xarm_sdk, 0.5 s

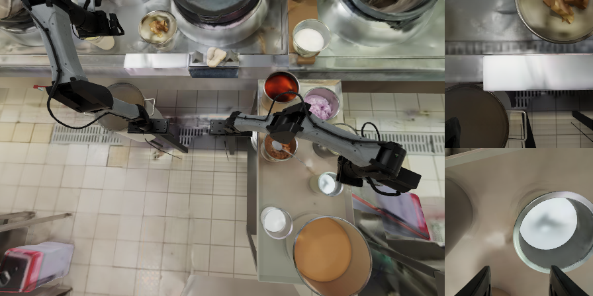R -209 -625 176, -4 -13 -99, -98 20 1, 44. L 272 256 317, 45 0 -89, 2 -100 2, 98. Camera -263 -228 870, 19 7 -98, 4 -100 -6
right.set_servo_cartesian([-209.0, -624.7, 176.1, 179.2, -7.6, -101.6])
right.set_gripper_position(381)
left.set_servo_cartesian([272.5, 256.1, 317.1, 178.9, -26.5, 1.8])
left.set_gripper_position(850)

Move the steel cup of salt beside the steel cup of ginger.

right.set_servo_cartesian([-208.1, -624.3, 112.9, 179.6, -7.1, -101.6])
right.set_gripper_position(387)
left.set_servo_cartesian([272.6, 256.1, 317.3, 178.9, -26.6, 1.8])
